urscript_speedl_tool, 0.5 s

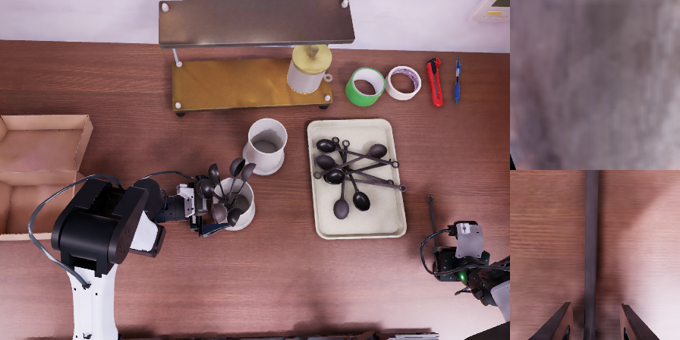R 488 850 65, 1 89 45, 100 -1 1, 32. L -15 813 163, 100 5 9, 9 0 -100, 84. Camera 864, 5 96 29, 100 -5 0

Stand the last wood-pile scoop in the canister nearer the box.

speedl(in_tool([0.022, 0.007, -0.020, 0.00, 0.00, 0.00]), a=5) # right
rq_move(255) # right
speedl(in_tool([0.000, 0.000, 0.000, 0.00, 0.00, 0.00]), a=5) # left
rq_move(64) # left
